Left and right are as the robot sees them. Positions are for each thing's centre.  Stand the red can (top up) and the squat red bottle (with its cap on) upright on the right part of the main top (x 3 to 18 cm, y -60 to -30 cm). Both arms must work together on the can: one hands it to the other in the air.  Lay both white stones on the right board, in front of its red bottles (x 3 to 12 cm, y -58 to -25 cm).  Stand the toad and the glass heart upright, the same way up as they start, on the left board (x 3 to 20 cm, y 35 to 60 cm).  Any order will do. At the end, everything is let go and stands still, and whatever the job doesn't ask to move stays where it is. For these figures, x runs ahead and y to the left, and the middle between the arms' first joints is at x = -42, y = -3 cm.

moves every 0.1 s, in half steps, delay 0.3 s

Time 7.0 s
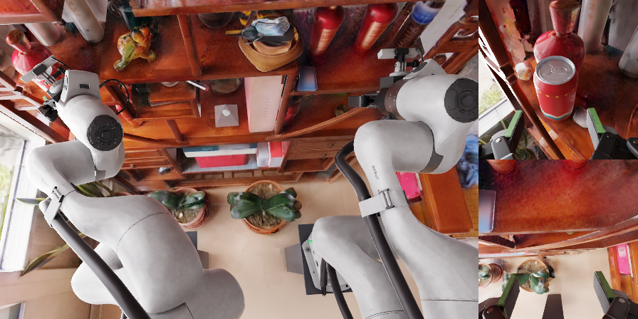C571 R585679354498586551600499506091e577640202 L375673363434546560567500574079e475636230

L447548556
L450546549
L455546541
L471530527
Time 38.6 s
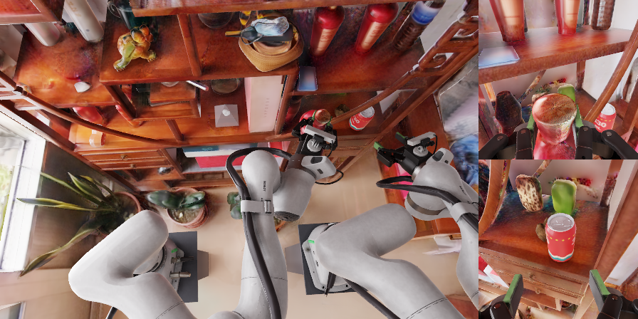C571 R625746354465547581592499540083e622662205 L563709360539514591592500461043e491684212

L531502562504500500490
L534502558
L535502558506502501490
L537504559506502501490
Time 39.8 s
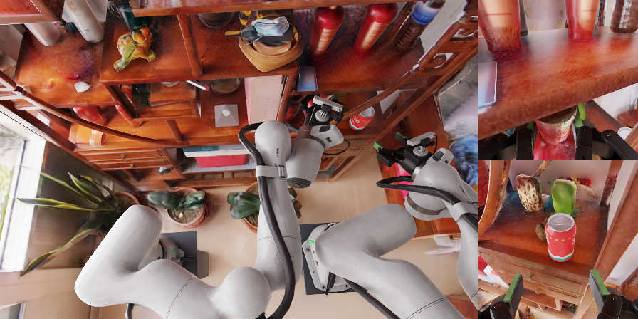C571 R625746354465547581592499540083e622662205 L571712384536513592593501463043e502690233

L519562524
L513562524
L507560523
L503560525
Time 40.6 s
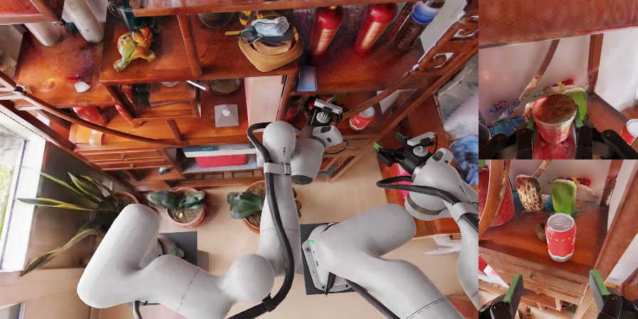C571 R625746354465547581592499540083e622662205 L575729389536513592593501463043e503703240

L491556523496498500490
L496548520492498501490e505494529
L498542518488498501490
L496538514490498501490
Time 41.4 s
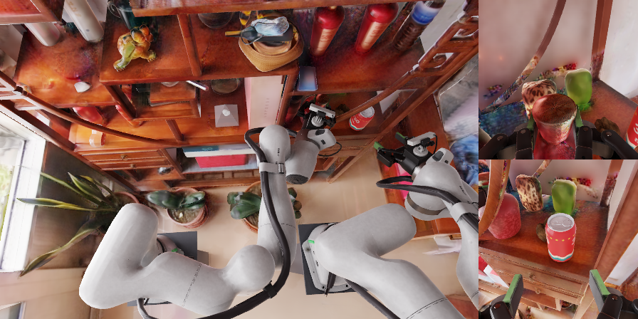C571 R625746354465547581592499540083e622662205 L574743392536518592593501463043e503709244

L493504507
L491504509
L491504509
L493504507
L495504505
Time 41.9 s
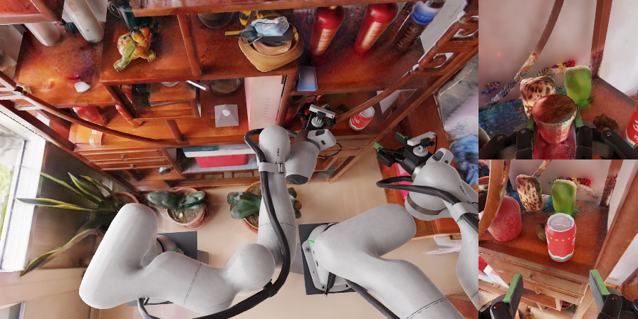C571 R625746354465547581592499540083e622662205 L574744392536518592593500463043e503709244

L498504504
hold
hold
L500504498
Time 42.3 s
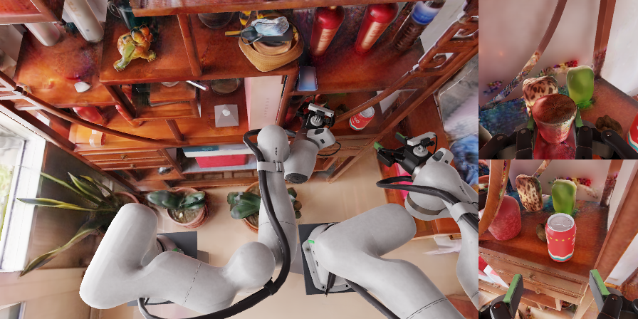C571 R625746354465547581592499540083e622662205 L573744393535519592593500464043e503708245

L500504498
L500504498
L500504498500500500514
L500504498500500500509
L500504498500500500509
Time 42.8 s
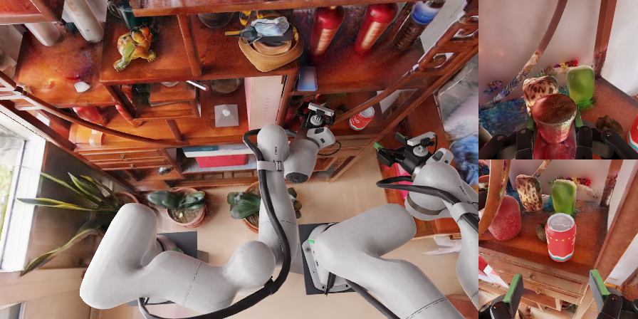C571 R625746354465547581592499540083e622662205 L573744393535519592593500464043e503708245

L500506498
L498516496
L496520498
L496520498
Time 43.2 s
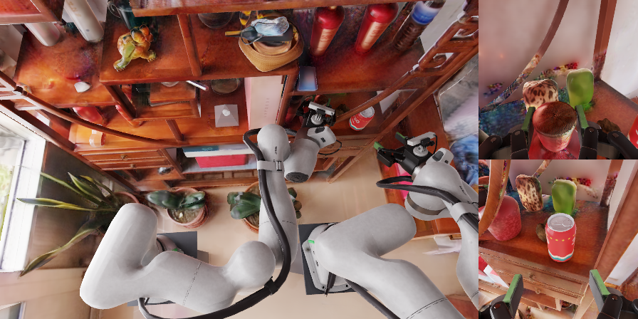C571 R625746354465547581592499540083e622662205 L574742393535518592593499464052e503707245

L496518498
L498512498
L500506500
hold
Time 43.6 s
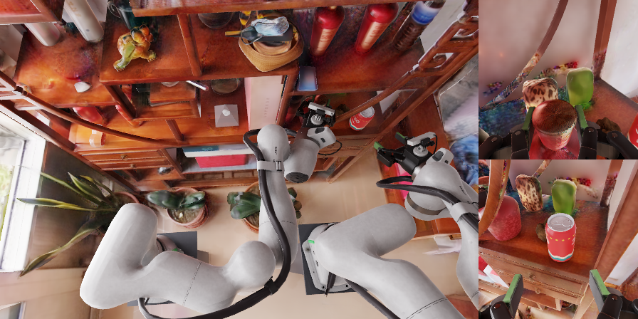C571 R625746354465547581592499540083e622662205 L573744393535519592593499464052e503707245

hold
L493498487
L487496474
L483494460
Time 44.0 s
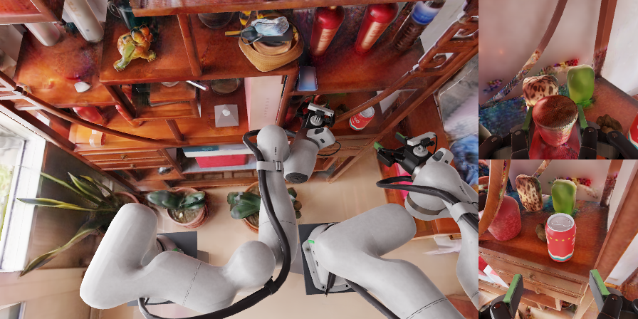C571 R625746354465547581592499540083e622662205 L573745393535519592593500464052e503708245

L478492449
L473492436
L468490430500502498500
L454482410498496498500
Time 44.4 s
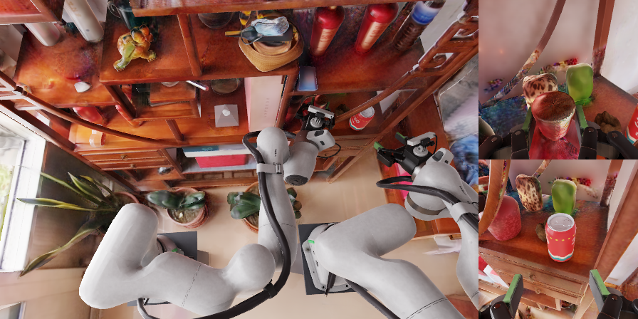C571 R625746354465547581592499540083e622662205 L573745390535519592593501464052e502708241

L440474394495492495500
L413456379488482497500
L388442370480470498500
L358434389474466499500
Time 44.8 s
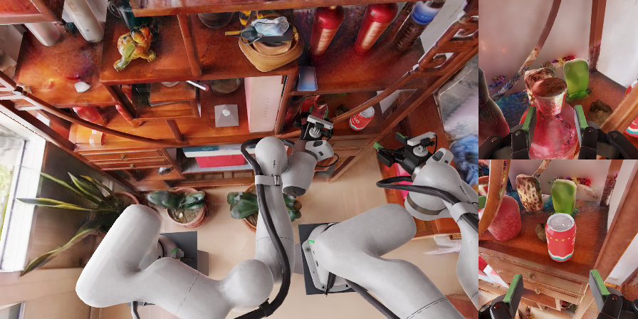C571 R625746354465547581592499540083e622662205 L570744379535518592593504464052e499706230

L339430411472464501500
L317432443470468502500
L306436467465470504500
L303442479463472504500
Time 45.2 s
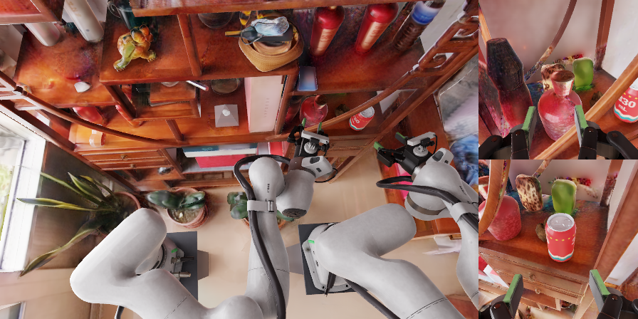C571 R625746354465547581592499540083e622662205 L557733363524522595597501475052e492695213

L305448481461474504500
L309454478461478504500
L314458474460480501500
L318462475460482501504
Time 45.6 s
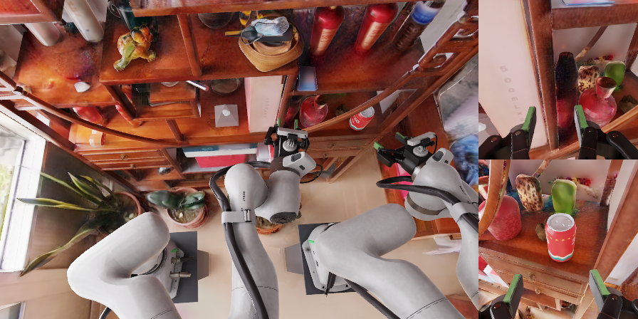C571 R625746354465547581592499540083e622662205 L531719361509531595600500490052e482674204

L322466475460482499505e380368492
L325468478460486499507e378390494
L329466480462488498500
L333462483462490496500
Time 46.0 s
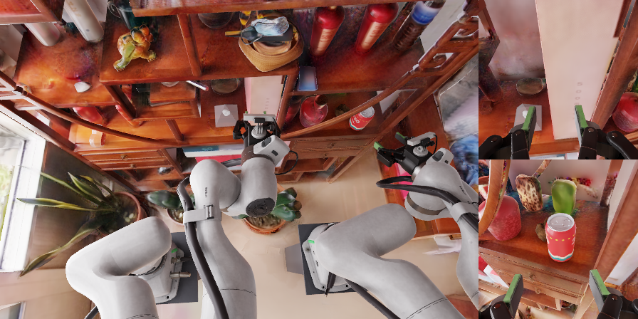C571 R625746354465547581592500540083e622662205 L504707360498544590600500502056e469654201

L337458485464490496500
L338456487464494494505
L340454489466498496505
L336452487470502497505
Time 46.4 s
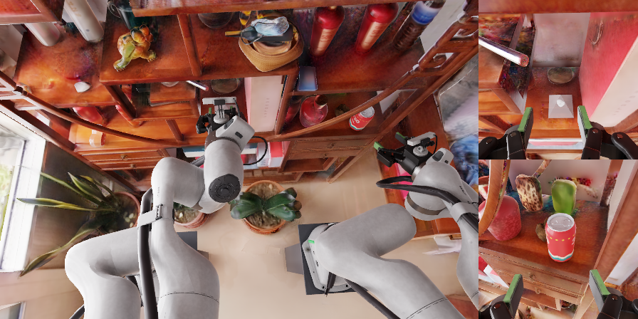C571 R625746354465547581592500540083e622662205 L478698359491559581599500510059e454643200

L335452485474508499500
L333458479480514500500
L332462472482518500500
L333472468490524501505
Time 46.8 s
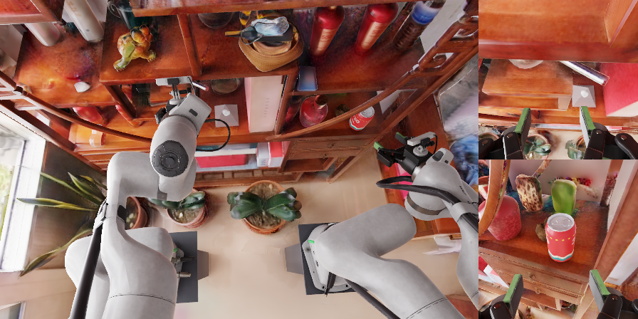C571 R625746354465547581592500540083e622662205 L452690360492571570599499512065e443639199

L331480464496528502505
L328490472506532503500
L325500478512534501500
L329510498518534500500
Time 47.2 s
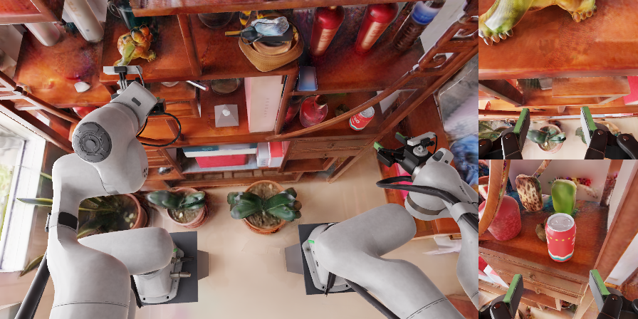C571 R625746354465547581592500540083e622662205 L426683357500575566600499502071e435638197

L333514517522532499500
L351514553524524499500
L364514583522518499500
L395512588516512500500
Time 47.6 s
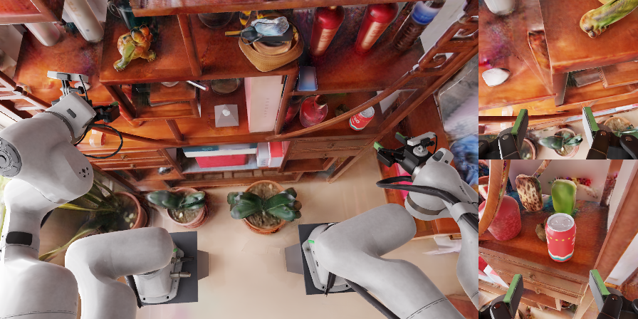C571 R625746354465547581592500540083e622662205 L398681354511568572599499486070e424638196

L418512585510508501500
L450510563504506500500
L473506541
L487504523
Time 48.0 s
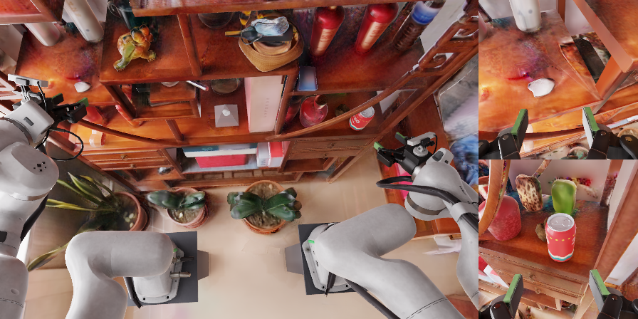C571 R625746354465547581592500540083e622662205 L380682363518559579598499479070e409634201

L494504513
L499504510
L501504510
L501504508
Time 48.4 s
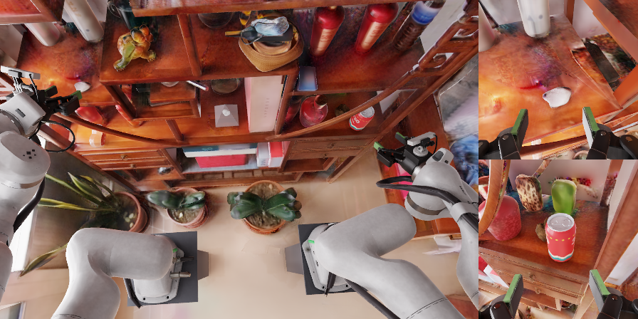C571 R625746354465547581592500540083e622662205 L377682366518559579597500478070e403631207

L501502506
hold
hold
hold
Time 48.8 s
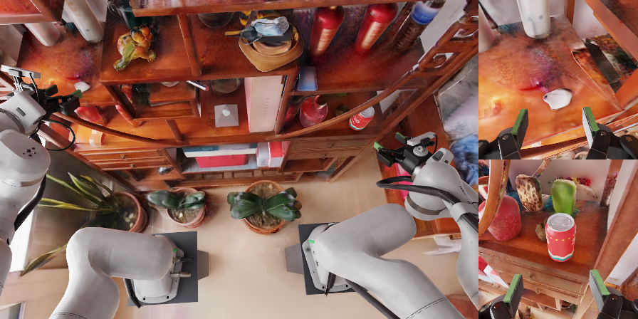C571 R625746354465547581592500540083e622662205 L377683368519559579597500477070e402631208

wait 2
L504508515
L509518529
L513532546
L515546558
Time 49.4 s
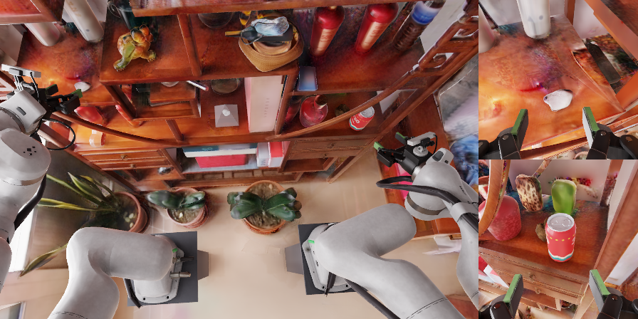C571 R625746354465547581592500540083e622662205 L377683368519558579597500477070e401630210

L518550556
L516550552
L510534535
L502518520
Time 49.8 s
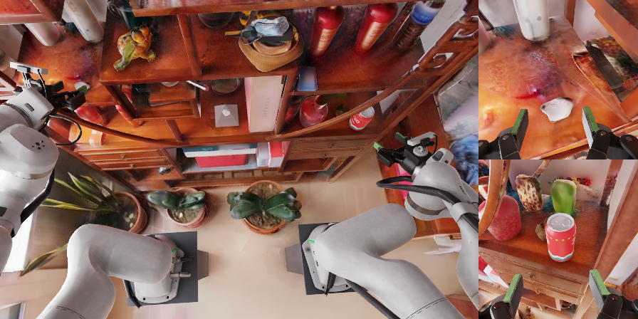C571 R625746354465547581592500540083e622662205 L379688375519558579597499477070e397628215

L497506508
L496498502
hold
hold
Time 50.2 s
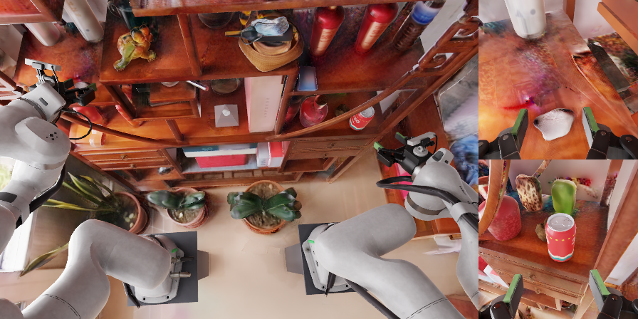C571 R625746354465547581592500540083e622662205 L381692379519559579597500477070e393626221

L500500500500500500460
L500500500500500500460
L500500498500500500460
L500500498500500500460
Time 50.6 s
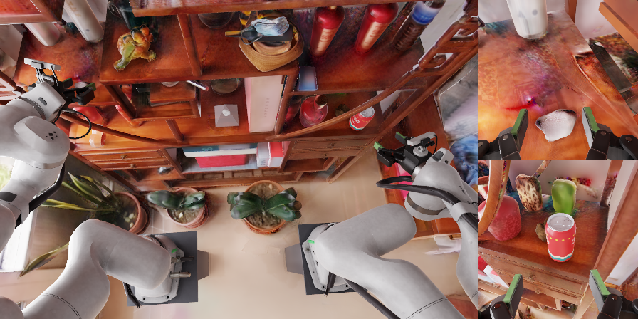C571 R625746354465547581592500540083e622662205 L380692379518559579597500477067e393626222

L500500498500500500460
L500500498500500500460
L500500498500500500460
hold
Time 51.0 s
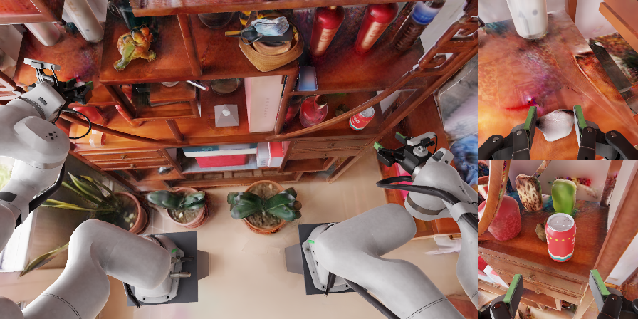C571 R625746354465547581592500540083e622662205 L380692379518559579597500477050e393626222

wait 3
L500490498
L500478498
L500470500
L504462500
L506470499
L508480499
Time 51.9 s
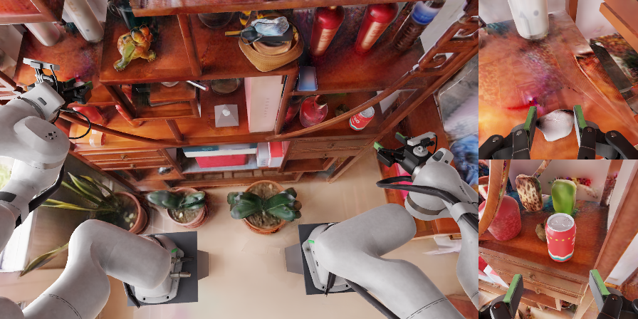C571 R625746354465547581592500540083e622662205 L380691379517558579598501478050e393626221

L508488497
L508492497
L508494497
L508494497
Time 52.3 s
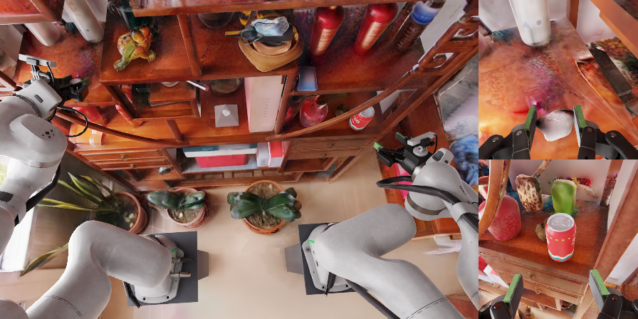C571 R625746354465547581592500540083e622662205 L379688379517558580597502478050e395625221

L506494499
L504494498
hold
hold
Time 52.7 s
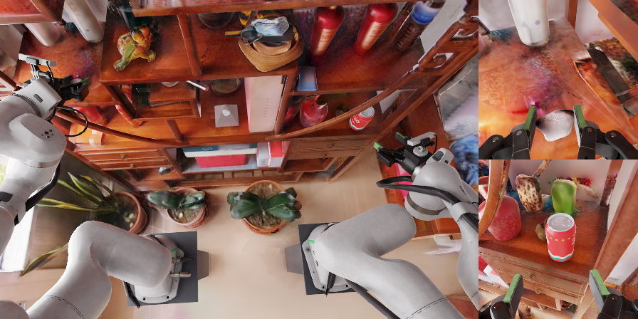C571 R625746354465547581592500540083e622662205 L380688379518558579597500477050e395625221

hold
hold
hold
L508496479498502502490
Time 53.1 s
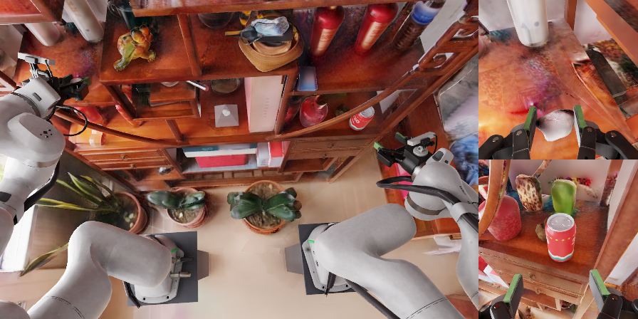C571 R625746354465547581592500540083e622662205 L381687379519559579597500477050e396625220

L519490458496504502490
L540480414492506503490
L558476380490510503490
L581476371490508503490
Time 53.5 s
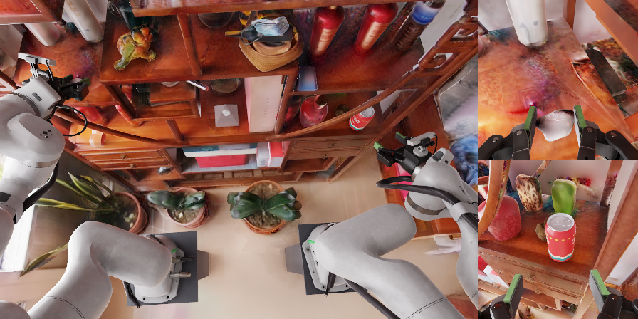C571 R625746354465547581592500540083e622662205 L381686378519560578597500476050e399626217

L597476376492504503490
L632478401494498503490
L658482424492494503490
L678486454492490503490
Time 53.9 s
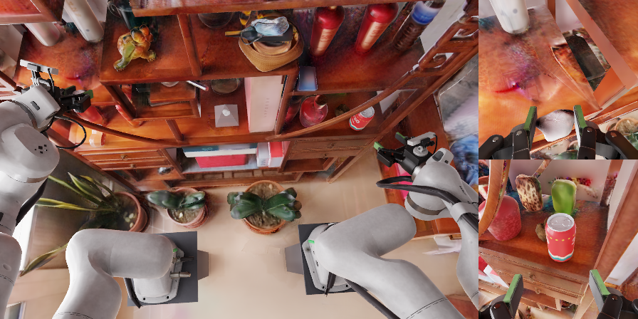C571 R625746354465547581592500540083e622662205 L390682362521566572596499473050e411632205

L686490477494488503490
L686494497498486500490
L688498512500486498490
L689500518505488495490
